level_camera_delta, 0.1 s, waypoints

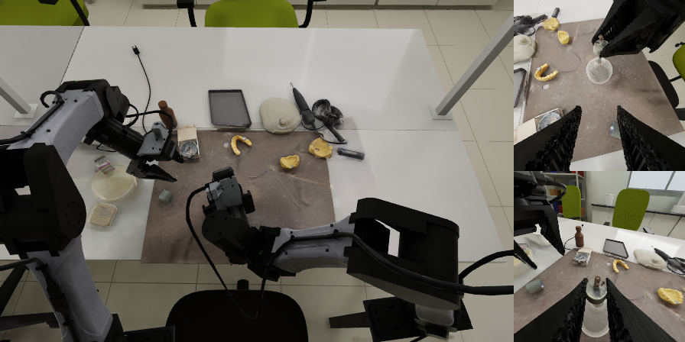R -81 612 302, -30 23 93, 95 -6 32, 27. L -190 616 332, 69 70 -16, -22 -1 -98, 51. Camera 714, 0 88 47, 100 0 0

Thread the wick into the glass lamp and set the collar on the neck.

R503518502499500498493 L500500500500498500499
